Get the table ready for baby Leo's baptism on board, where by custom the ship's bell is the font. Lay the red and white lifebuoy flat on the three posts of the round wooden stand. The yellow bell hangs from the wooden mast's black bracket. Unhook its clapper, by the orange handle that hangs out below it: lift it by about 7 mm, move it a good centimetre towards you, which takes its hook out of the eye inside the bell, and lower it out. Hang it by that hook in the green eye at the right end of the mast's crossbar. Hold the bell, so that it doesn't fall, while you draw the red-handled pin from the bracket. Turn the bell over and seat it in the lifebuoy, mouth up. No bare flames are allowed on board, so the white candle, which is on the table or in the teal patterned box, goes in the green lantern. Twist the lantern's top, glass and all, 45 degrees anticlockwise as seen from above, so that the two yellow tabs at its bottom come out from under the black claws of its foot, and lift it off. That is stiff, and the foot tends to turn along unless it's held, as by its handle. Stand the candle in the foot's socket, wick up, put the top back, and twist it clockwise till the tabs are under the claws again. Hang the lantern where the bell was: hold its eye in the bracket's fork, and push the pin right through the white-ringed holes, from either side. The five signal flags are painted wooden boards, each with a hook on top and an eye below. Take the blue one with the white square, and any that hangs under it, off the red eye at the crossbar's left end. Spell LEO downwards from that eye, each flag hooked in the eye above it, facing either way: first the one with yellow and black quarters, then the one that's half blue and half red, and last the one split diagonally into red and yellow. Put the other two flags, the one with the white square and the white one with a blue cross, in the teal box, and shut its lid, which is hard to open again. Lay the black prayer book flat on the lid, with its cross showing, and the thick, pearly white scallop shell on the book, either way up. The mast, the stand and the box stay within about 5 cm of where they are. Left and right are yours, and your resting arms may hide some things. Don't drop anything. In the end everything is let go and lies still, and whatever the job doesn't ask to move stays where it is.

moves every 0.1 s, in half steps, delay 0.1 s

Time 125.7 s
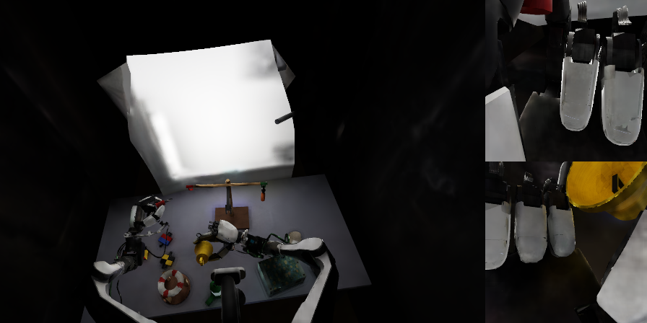C549 R458751351431508428554572456073 L413729390577450540454500589019

R471472471535492510490
R472470473535492510490
R473470474535494510490
R475470476535494510490
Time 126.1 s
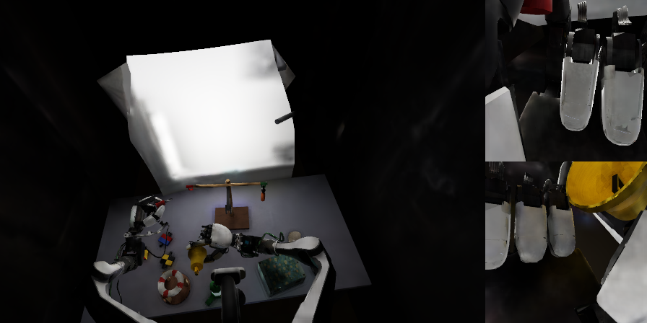C549 R453749347434522428553582476073 L413729390577450540454500589019

R476470475535492510490
R476470475535492510490
R476470475535494510490
R476472475534494511490
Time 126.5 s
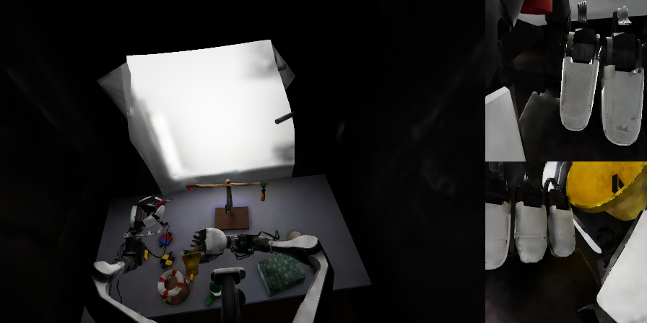C549 R448745342435540435549587504073 L413729390577450540454500589019

R477474477534492511490
R478474478535492510490
R478476481537494512490
R480478484535494513490
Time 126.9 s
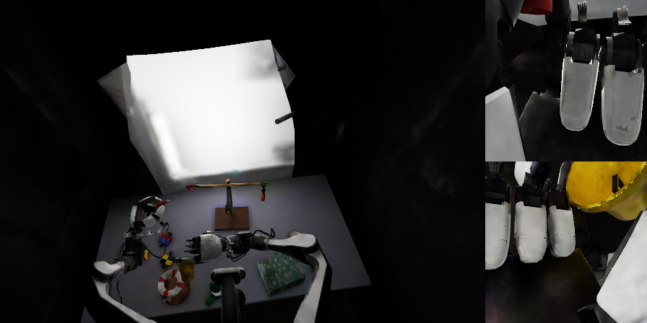C549 R445742338436551442544586526073 L413729390577450540454500589019

R479482483534494511490
R478482486535494510490
R478482488535494510490
R479484487535494513490
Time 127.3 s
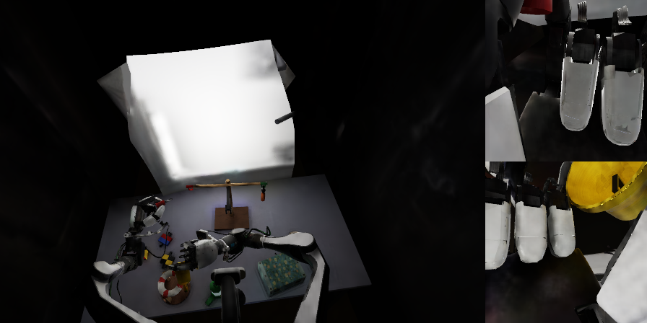C549 R440739334435561455536577552073 L413729390577450540454500589019

R478486486533494514490
R478488486533494514490
R479488487536494514490
R479488487534494516490
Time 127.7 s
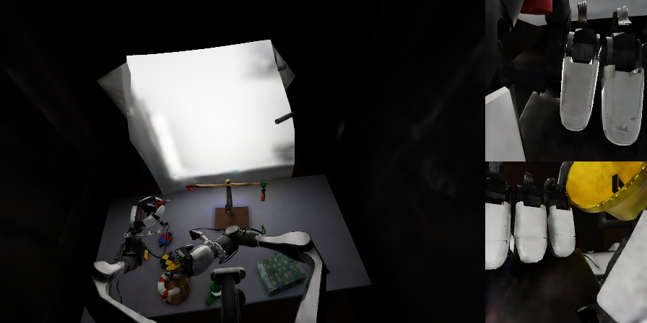C549 R437738332432565467529566569073 L413729390577450540454500589019

R481492489533494514490
R481494489533494514490
R481494489534494516490
R481492489534494516490
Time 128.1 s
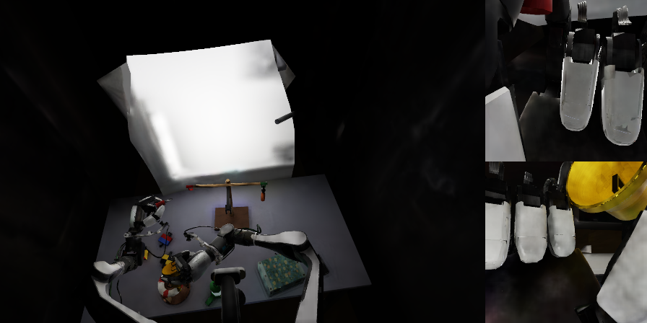C549 R433738329427565480520548585073 L413729390577450540454500589019

R479494490533494514490
R479494490532494515490
R480496492533494517490
R480496492534494516490
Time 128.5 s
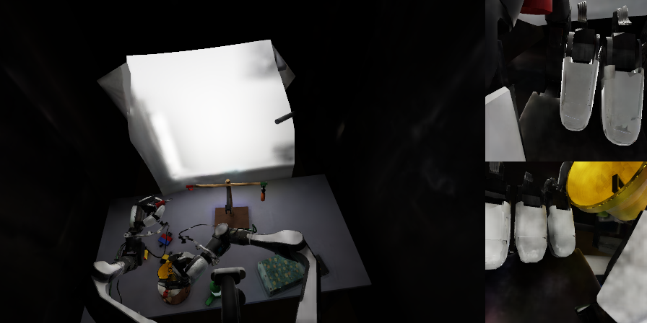C549 R430738327420560494511525596073 L413729390577450540454500589019

R480500492533494514490
R480500492532494515490
R487514494521496510490
R492524496511498505490
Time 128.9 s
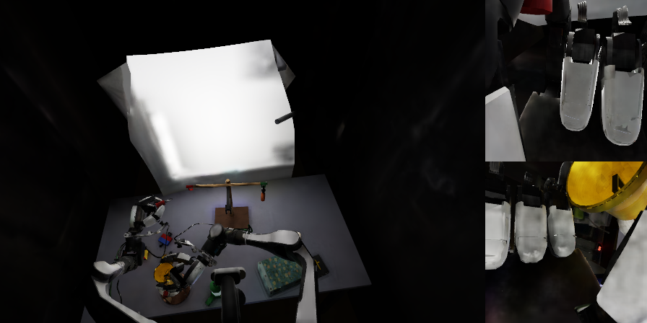C549 R427739325415553503506504600073 L413729390577450540454500589019

R496528498
R499526498503498501490
R499518498
R498514501
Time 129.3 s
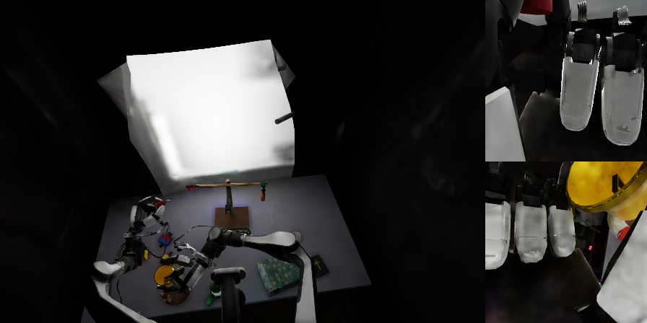C549 R426744325414552504504498600073 L413729390577450540454500589019

R498512501
R500514500
R502514499
R502510499
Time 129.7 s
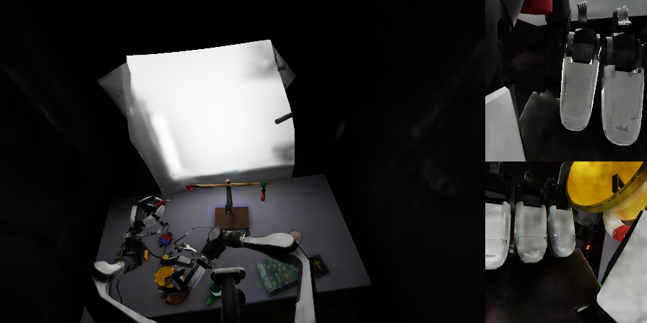C549 R426747325414551504504498600073 L413729390577450540454500589019

R500504500
hold
hold
hold
